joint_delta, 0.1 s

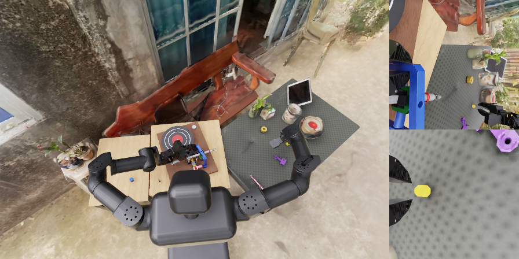R joints -88 -75 109 -61 29 -15 54, 439 -707 60, 14 -45 -88, 95 30 0, 22. L joints -87 52 -115 -122 73 2 10, 415 -48 141, 38 -83 -41, -91 -42 0, 10. Camera -93 -20 1300, 49 -3 -87, -9 -100 -2

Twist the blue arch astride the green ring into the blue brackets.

R500500500500500500500499 L497492500519497497469490
